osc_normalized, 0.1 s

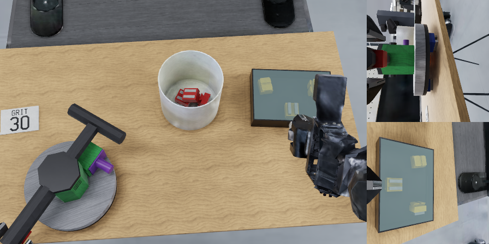R 435 -274 99, 64 -7 -76, -10 -99 0, 0. L 245 273 118, 79 -55 -26, 57 82 0, 53. Camera 121 -14 895, 39 -3 -92, -7 -100 0

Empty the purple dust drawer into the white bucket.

[0.000, 0.000, 0.000, 0.000, 0.000, 0.000, 1.00, 0.000, 0.000, 0.000, 0.000, 0.000, 0.000, -0.01]
